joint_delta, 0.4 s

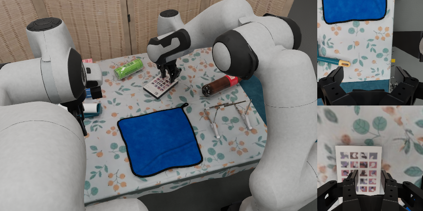R joints 8 37 4 -99 -4 136 27, 655 -124 59, -1 -1 -100, -85 -52 1, 40. L joints -1 -41 0 -153 0 111 45, 325 244 299, -3 -1 -100, -100 2 3, 85. Camera -182 154 954, 60 -17 -78, -27 -96 0

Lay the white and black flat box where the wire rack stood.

R519525504527502501517501
